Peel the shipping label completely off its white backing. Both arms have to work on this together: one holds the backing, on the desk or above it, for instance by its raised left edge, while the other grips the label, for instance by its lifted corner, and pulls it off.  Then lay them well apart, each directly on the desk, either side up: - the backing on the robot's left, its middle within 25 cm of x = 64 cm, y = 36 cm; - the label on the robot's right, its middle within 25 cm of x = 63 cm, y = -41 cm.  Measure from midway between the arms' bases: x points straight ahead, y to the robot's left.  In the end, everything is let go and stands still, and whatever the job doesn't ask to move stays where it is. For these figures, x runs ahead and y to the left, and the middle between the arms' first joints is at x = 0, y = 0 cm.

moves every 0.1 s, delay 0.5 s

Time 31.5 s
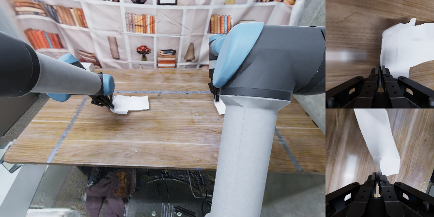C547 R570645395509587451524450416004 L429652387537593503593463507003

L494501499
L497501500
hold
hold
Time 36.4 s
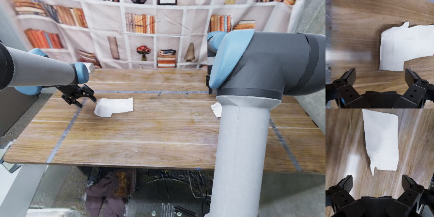C547 R569644401509587451524450416084 L404645387537593503592462507085

hold
hold
hold
hold
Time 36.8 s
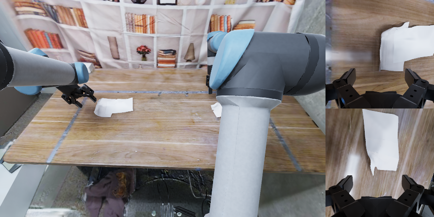C547 R569644401509587451524451416084 L404645387537593503592462507085

hold
hold
hold
hold
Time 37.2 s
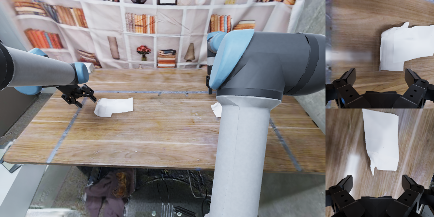C547 R569644400509587451524450416084 L404645387537593503592462507085

done
